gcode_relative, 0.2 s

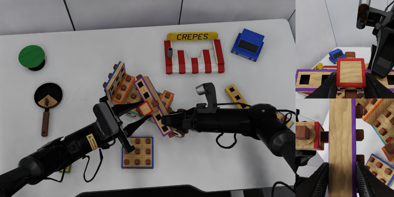R 289 -85 203, 23 88 -42, 40 -48 -78, 31. L 300 -17 235, 46 -88 -12, -88 -43 -19, 31. Camera 24 -13 940, 40 -2 -92, -6 -100 0

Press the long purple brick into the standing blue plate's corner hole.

T1 G91 G1 X0.8 Y-0.7 Z-0.4 A-0.1 B0.0 C-0.2 S0.0
T2 G91 G1 X-2.4 Y3.4 Z6.5 A0.0 B0.0 C0.0 S0.0
